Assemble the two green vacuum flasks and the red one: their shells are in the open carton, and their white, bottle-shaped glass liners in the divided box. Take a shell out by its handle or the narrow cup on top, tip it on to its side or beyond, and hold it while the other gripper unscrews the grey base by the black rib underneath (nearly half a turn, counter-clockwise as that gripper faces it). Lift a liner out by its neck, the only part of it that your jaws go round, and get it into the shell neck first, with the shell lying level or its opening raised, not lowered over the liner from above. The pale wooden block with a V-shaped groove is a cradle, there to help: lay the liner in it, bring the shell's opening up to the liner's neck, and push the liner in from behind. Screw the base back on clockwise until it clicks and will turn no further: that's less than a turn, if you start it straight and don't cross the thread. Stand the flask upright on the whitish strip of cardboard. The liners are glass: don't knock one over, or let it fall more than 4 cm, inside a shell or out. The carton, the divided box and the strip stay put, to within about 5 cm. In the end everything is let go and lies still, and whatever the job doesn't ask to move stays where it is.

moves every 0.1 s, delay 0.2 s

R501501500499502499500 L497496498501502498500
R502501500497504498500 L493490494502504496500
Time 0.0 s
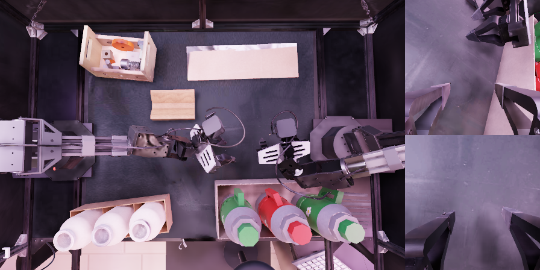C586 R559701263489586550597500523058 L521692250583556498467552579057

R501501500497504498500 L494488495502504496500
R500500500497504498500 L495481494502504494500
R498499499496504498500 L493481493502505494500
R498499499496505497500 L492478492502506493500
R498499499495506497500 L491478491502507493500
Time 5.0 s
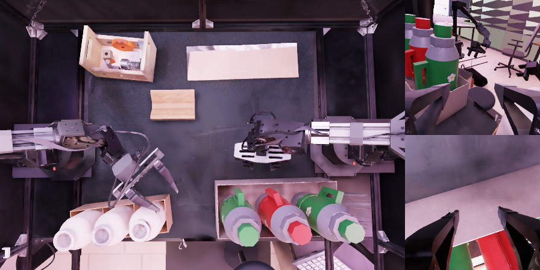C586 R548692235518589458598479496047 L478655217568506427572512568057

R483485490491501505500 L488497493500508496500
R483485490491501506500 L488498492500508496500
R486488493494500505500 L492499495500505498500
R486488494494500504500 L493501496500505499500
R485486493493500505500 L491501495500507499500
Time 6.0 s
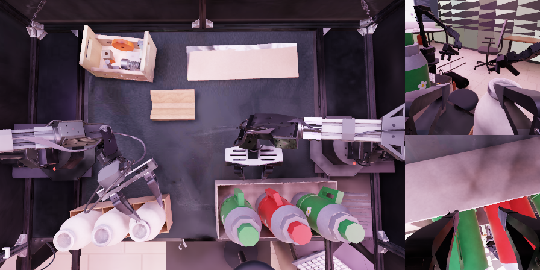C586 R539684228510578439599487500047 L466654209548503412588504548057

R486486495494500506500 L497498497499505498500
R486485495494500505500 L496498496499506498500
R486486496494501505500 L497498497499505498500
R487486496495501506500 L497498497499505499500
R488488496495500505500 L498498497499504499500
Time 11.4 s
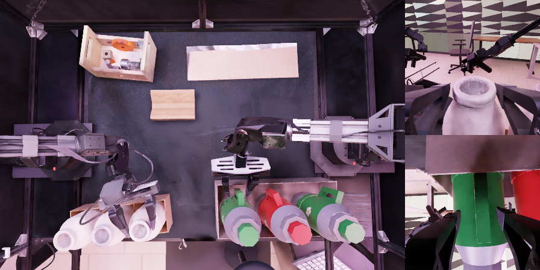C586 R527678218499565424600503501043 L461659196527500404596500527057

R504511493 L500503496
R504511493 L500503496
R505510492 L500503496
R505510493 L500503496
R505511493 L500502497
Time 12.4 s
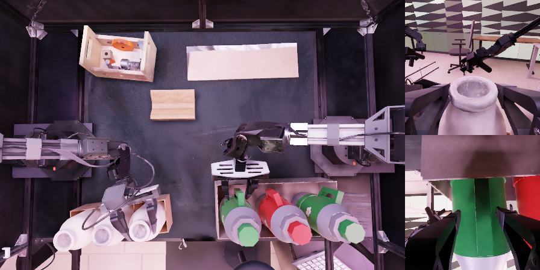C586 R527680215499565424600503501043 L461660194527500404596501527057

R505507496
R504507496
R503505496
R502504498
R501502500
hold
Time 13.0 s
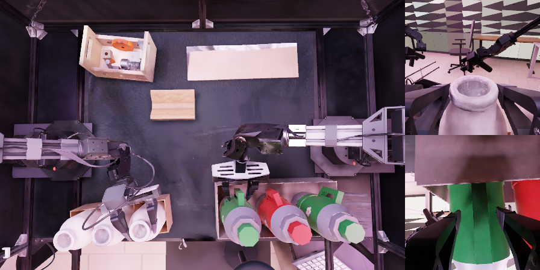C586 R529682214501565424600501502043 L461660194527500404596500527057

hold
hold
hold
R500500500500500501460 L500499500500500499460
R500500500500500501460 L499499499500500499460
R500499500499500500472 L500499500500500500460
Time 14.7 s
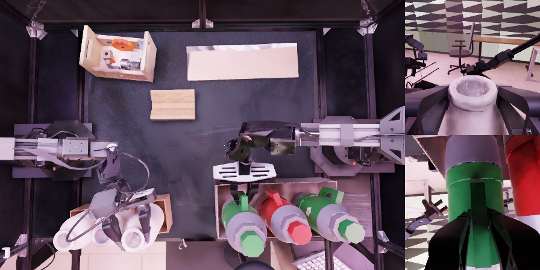C586 R529662214502565424600499502014 L461639194527501404596502527048

R501451505505494508490 L504462510499492496490
R502466505506493508490 L506477513499490496490
R502474504506494509490 L508487516498489497490
R501477504506494509490 L509491516497489498490
R502478504507493509490 L508496517497488498490
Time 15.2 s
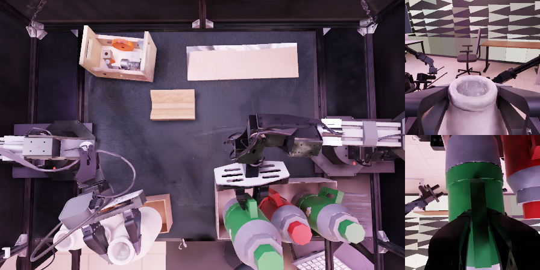C586 R529645217503570429599506510014 L462624197535499407593497535048

R503479505507493510490 L508498519498487498490
R503479505507492511490 L508499520498486498490
R503480504506493510490 L508499518498488498490
R503482504507493509490 L508500518498488498490
R503482504507493510490 L508500519498488498490
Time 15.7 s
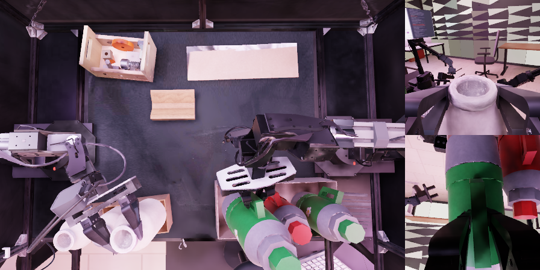C586 R530640220502577436596515522014 L464624203550496414586494550048

R503483504507493510490 L508501520498487498490
R504482504507493510490 L508501520498487498490
R504483504507493510490 L508501519498487499490
R504484504507493510490 L509502520498487499490
R504485504507494510490 L509503520499488499490
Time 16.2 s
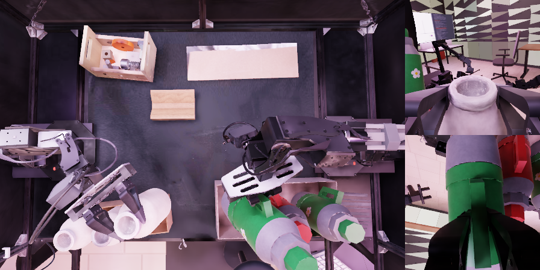C586 R532637223500583445592522534014 L466625210564494423576492564048

R503485505507494510490 L508502521499488499490
R502487503505495508490 L506501516499491500490
R502488503504495508490 L506502516499491500490
R503488503505495508490 L507503517499490500490
R504487503506494509490 L508504520500489500490
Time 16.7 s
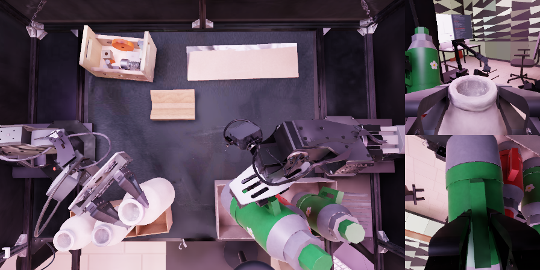C586 R533634226497588452586527544014 L468626217575493434565490575048

R503487504506494510490 L508504521500488500490
R502489503505495509490 L507503519499490500490
R502490503505495508490 L507504518499490500490
R503491503506495508490 L507504519500490501490
R503490504506495509490 L507504520500490501490
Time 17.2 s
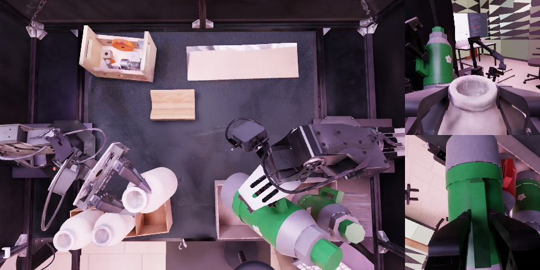C586 R535632228493591459579531554014 L470628224584493446553489584048

R503490504506495509490 L507504520500490501490
R503492504506495509490 L507505520500490501490
R503494503505495508490 L507506520500490501490
R503496503505495507490 L507505520500490502490
R503497504506495507490 L507505520500490502490
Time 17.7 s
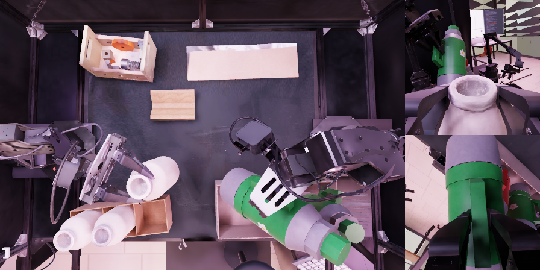C586 R536631230487593465572534561014 L472629231590494456543488589048

R503497504506495507490 L507505520500490502490
R503496504506494507490 L507506520501490502490
R502497503504496506490 L505505516500493502490
R502497503504497505490 L505505516500493502490
R502497504505496506490 L505505517500492502490
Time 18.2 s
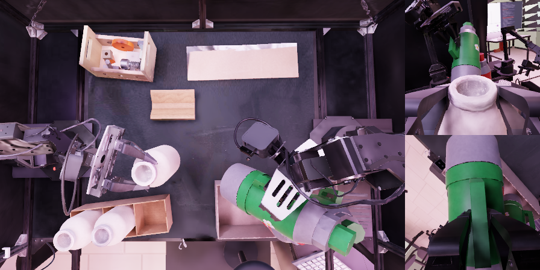C586 R537630232482594470564534569014 L474632238595497468532487594048

R502498504505495507490 L506506519501491503490
R502498504505495507490 L506506519501491503490
R501498504506495507490 L506506519501491503490
R501498503505496506490 L506504516500493503490
R501499503505496506490 L506504516500493503490
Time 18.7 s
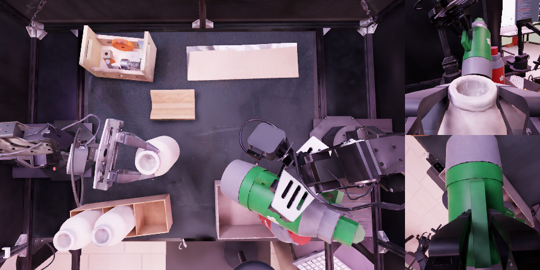C586 R539630234478594475556534576014 L475634244598501479521486597048

R501499504505496506490 L507505517501493503490
R501499505505496507490 L507504519501492503490
R501499504505496507490 L507503520501492503490
R500500505506495507490 L508502520501492503490
R499500504505496506490 L508500517501493503490
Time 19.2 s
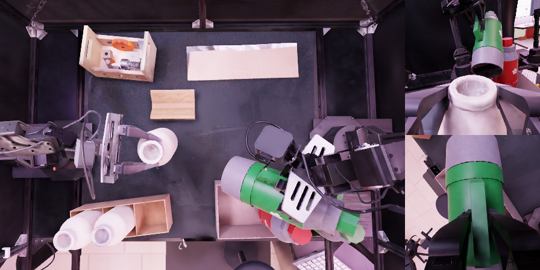C586 R540631235472594479549532581014 L476638250599507489512486598048

R500500504505496506490 L508499517501493503490
R500501504505496506490 L508500518501493503490
R500501504505495507490 L508500519501493503490
R500501505506495507490 L508500519501493503490
R500501505506496507490 L508500520502493503490
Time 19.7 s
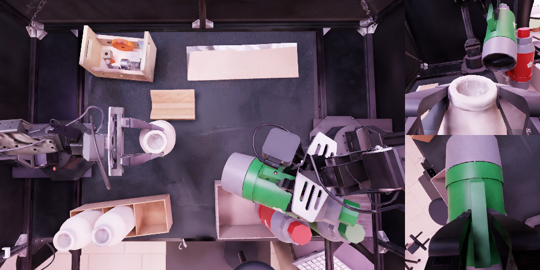C586 R541632237466593484540530587014 L478641258599514500502486599048

R499501504505496506490 L507500518501493503490
R499501504505496506490 L507500518501493503490
R499502505505496506490 L508500518501494504490
R498502505506495507490 L508501519501493504490
R498502506506495507490 L508501520501493504490
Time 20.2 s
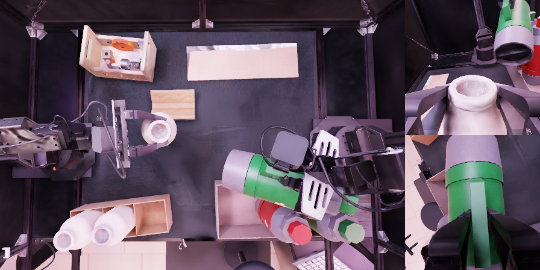C586 R542633239460591488532526591014 L480644264597521509495484599048

R498502505506495507490 L507500519501493504490
R498501505505496506490 L507500518501494504490
R498502504505496506490 L507500518501494504490
R498503505505496506490 L507500518501494504490
R498503504506495506490 L507501519501494505490
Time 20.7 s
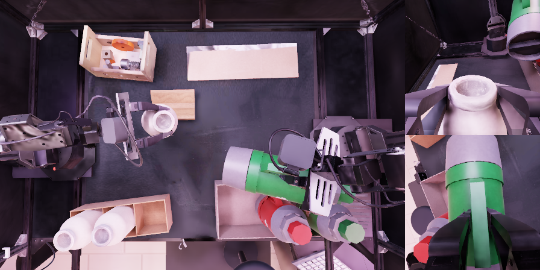C586 R543635241454589490523522595014 L481647270594529517487483598048

R498503505506495507490 L508501520500494505490
R497503505506495507490 L507501520501494505490
R497502505505496506490 L507500518500495504490
R497503505505496506490 L507499519500495504490
R496503505505496506490 L507499519500495504490
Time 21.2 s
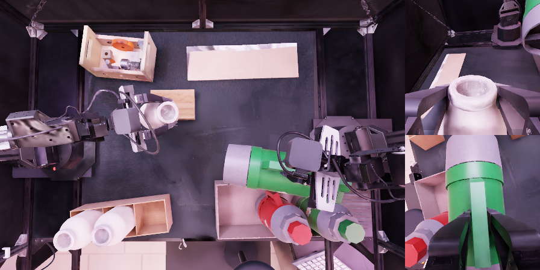C586 R543637243448585493515517597014 L483650276590538524482482597048

R496503504505496506490 L507500518499495504490
R496503504505496506490 L506500517499495504490
R496502503505496505490 L506498516500496503490
R496502503505497505490 L506499515501496503490
R496501503504497504490 L506498514501496502490
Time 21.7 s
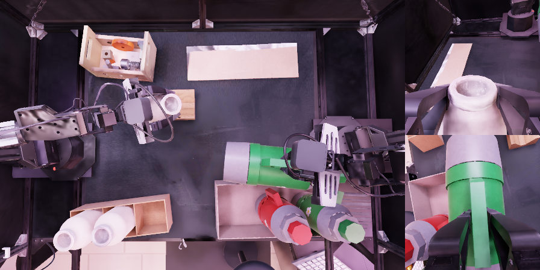C586 R544639245443582495508512599014 L484653282584545528478482596048

R496502502504497504490 L505496514501497501490
R496501503503498504490 L505496513501497501490
R495500503503498504490 L505495513501497501490
R495501503503498503490 L505496511501498501490
R495500503503499503490 L504496511501498501490
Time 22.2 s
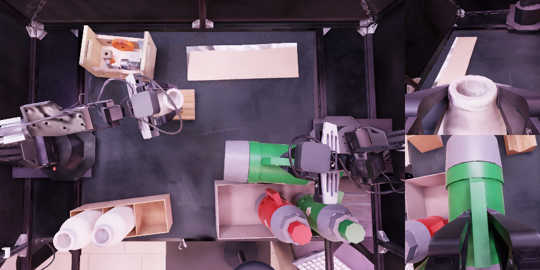C586 R544640246440580495504509600014 L485655285581550531475482595048

R495500503503499503490 L504495511501498501490
R495500503503499503490 L504494510
R495500502503498503490 L504494510501498500490
R495500503502499503490 L504495510
R495499502502499503490 L504495510501498500490
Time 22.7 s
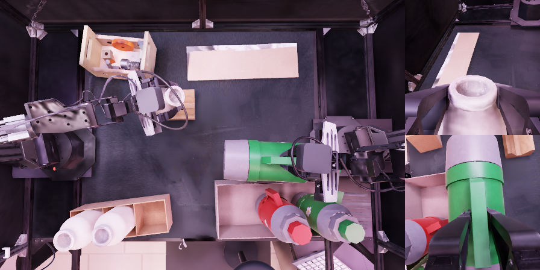C586 R544641247439579496502506600014 L485656287579552532474482595048

R495499502502499503490 L504494510501498500490
R495500503502499503490 L504494510501498500490
R495499503503499503490 L504494510
R495499503502500502490 L504495509501498500490
R494500503502500502490 L504494509
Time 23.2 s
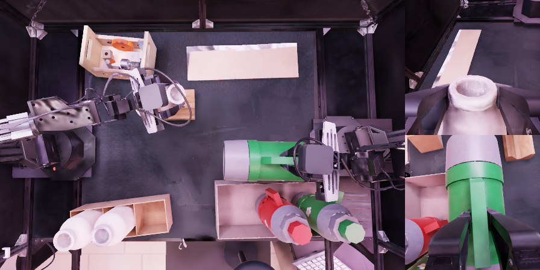C586 R544641247437578496500505600014 L486657288578554532473482595048

R494500503502499502490 L504493509502498500490
R495500503502499503490 L503494510
R495499503502500502490 L503494508
R495498502 L503493508
R494498503 L503492507
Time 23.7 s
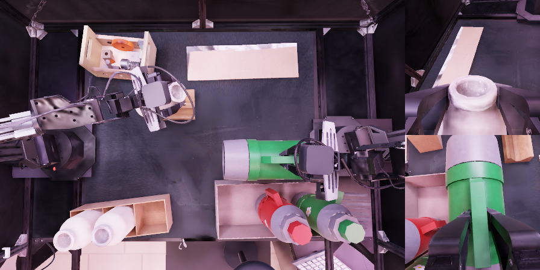C586 R544642247436577496498504600014 L486658290576556533472481594048

R495499502 L503492507
R495498502 L503492506
R497499501 L503492506
R498498501 L502495505
R499498500 L501496504
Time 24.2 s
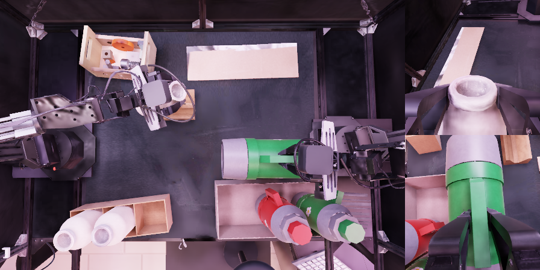C586 R543642248436577497498502600014 L486657291576555534472480594048

R499498500 L501497501
R499498500
R499498500
hold
hold
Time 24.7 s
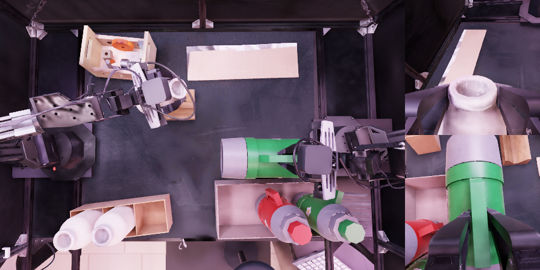C586 R543641248435576497498502600014 L487656292576554535471480594048

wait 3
L502505500499500500490
L503510501
L506515501499500503490
L507518501500499506490
L507518501500499507490
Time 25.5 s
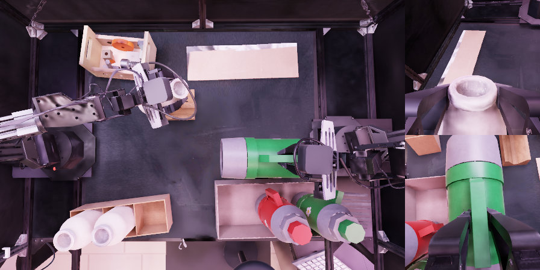C586 R543641248435576497498502600014 L488659292576555535471481594048

L509515500500500507490
L509515499500501507490
L506512499500501505490
L507510498500501506490
L509512498500501508490
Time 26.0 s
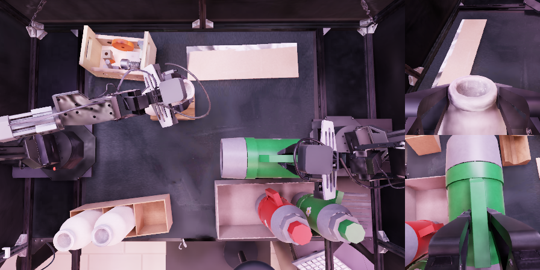C586 R543641248435576497498502600014 L492665293570562535472479594048

L511513497500501509490
L511513497500501509490
L511512498501500509490
L508510498501500508490
L508510497501501508490
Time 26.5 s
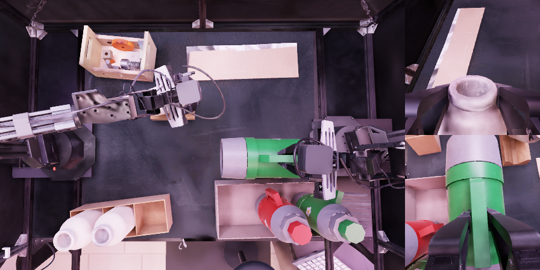C586 R543641248435576497498502600014 L497670293562570535475476594048

L507511498500501509490
L508513498500501510490
L509512498500500510490
L509512498500500509490
L505509498500501507490
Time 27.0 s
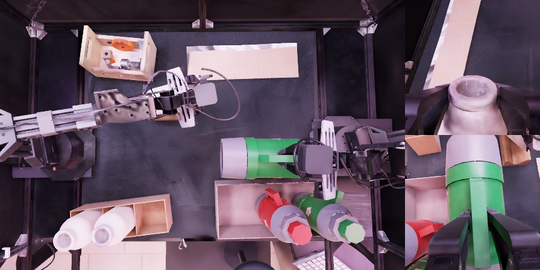C586 R543641248435576497498502600014 L501676293553578535478473594048

L505509498500501507490
L505511498500501508490
L506513497501501510490
L506514497501501510490
L506514497500501510490
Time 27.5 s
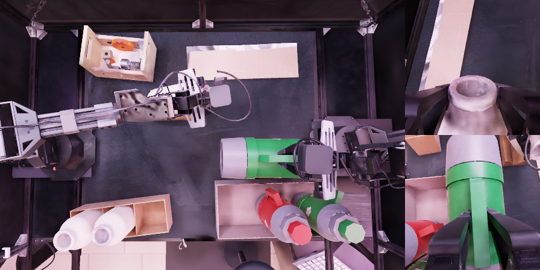C586 R543641248435576497498502600014 L504680293545583534481472594048

L503509498500501508490
L503509499500501507490
L503511498500501508490
L504513497500501510490
L504513498500501510490
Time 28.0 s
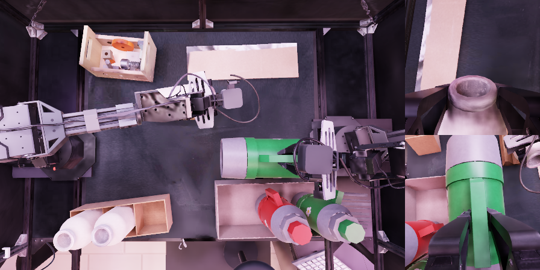C586 R543641248435576497498502600014 L507686293535588534485470594048

L503514498500500510490
L502508498501501507490
L501509498501501507490
L501511498500501508490
L501513499500500510490
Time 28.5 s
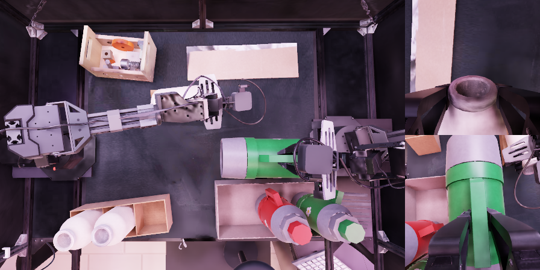C586 R543641248435576497498502600014 L510693293523591533490468594048

L501514499500500510490
L501514498500501510490
L499508498500501507490
L499508498500500507490
L499510498500500508490
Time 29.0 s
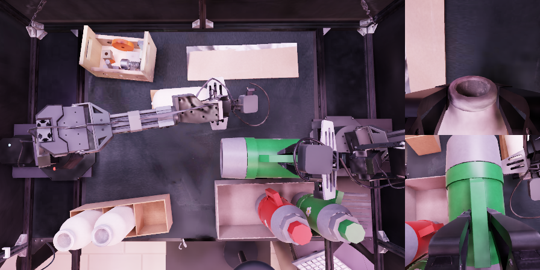C586 R543641248435576497498502600014 L512699293512594533494467594048

L499512498500500509490
L500512497500501510490
L498507497500500507490
L498503498500500504490
L496501499500500503490
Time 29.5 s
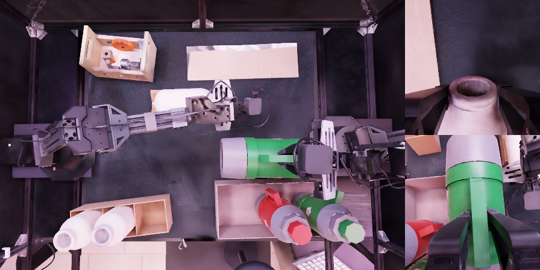C586 R543641248435576497498502600014 L513705292501594533498467594048

L497501499
L496501499
L496500499500500502514
L496500500500500502511
L496500499500500502509
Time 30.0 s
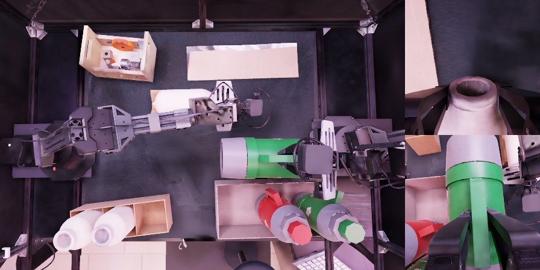C586 R543641248435576497498502600014 L513706293500594533498467594052

L496497499
L497496499
L498497499
L499497499
L499492497
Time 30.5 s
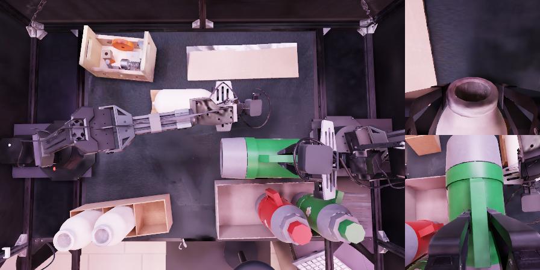C586 R543641248435576497498502600014 L512706292498594533499467594057

L500486496
L501481493
L503481495
L503479496500502497500
L502478497500503496500
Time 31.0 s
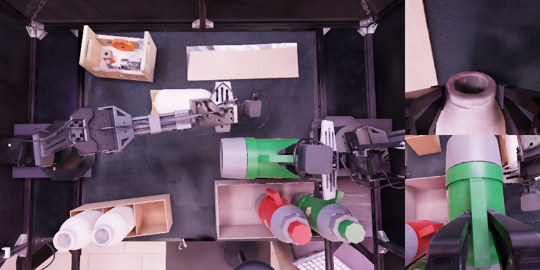C586 R543641248435576497498502600014 L511703291497594533500467594057

L500476496499503496500
L498478495499503497500
L498482495500503498500
L496483498500506496500
L493484501500509495500
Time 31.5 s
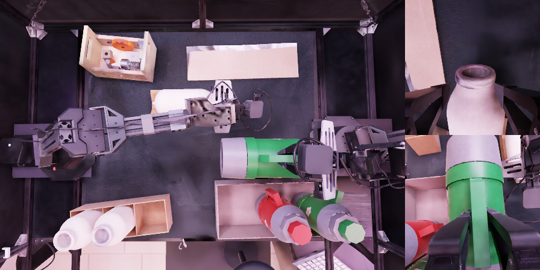C586 R543641248435576497498502600014 L511695290502594533503467594057

L492483503500511493500
L494488503499507494500
L492490505500508493496
L489491507500510492500
L489489508501511492500
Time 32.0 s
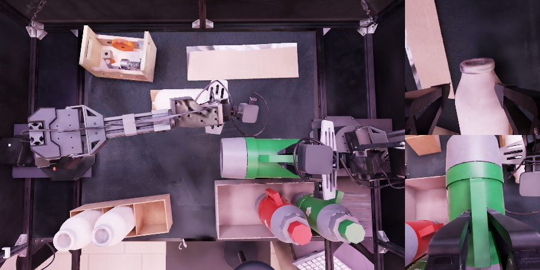C586 R543641248435576497498502600014 L508690290515594532515466593055

L489489508501512490500
L488490507502513489500
L490493506502510490500
L490492503502511489495
L489492503503513488495
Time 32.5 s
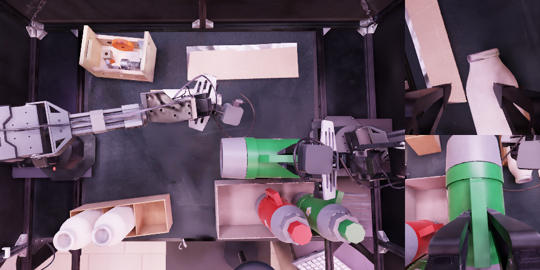C586 R543641248435576497498502600014 L505685292533589531527460588054

L492494503502509491500
L491495502503509490500
L489496500505511488500
L489493498507513485495
L489493497508514485495
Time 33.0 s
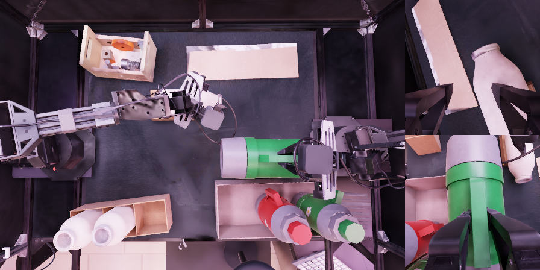C586 R543641248435576497498502600014 L501681292553580528536449578049

R498502502 L488495496509513486495
R496504503 L489496495509512485500
R493507507 L490499493508511487500
R492510509 L491500493508510488500
R493510508 L493501494506508490500
